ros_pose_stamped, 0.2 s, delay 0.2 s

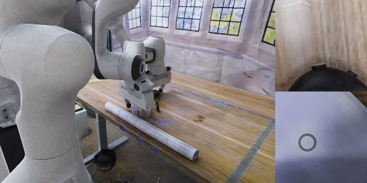R 389 -100 30, -1 0 -100, -12 -99 0, 75. L 607 -23 18, 0 0 -100, 99 -12 0, 76. Camera -106 -632 418, 64 66 -39, 72 -69 0
right_pose: {position: {x: 0.3889, y: -0.1005, z: 0.0295}, orientation: {x: 0.998, y: -0.059, z: -0.003, w: 0.001}}
right_gripper: {position: 0.0747}
left_pose: {position: {x: 0.6073, y: -0.0232, z: 0.0182}, orientation: {x: -0.748, y: -0.664, z: 0.001, w: 0.002}}
left_gripper: {position: 0.0762}

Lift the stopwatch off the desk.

right_pose: {position: {x: 0.3894, y: -0.0996, z: 0.0244}, orientation: {x: 0.998, y: -0.060, z: -0.001, w: 0.000}}
right_gripper: {position: 0.0753}
left_pose: {position: {x: 0.6091, y: -0.0218, z: 0.0123}, orientation: {x: -0.748, y: -0.663, z: 0.000, w: 0.001}}
left_gripper: {position: 0.0780}
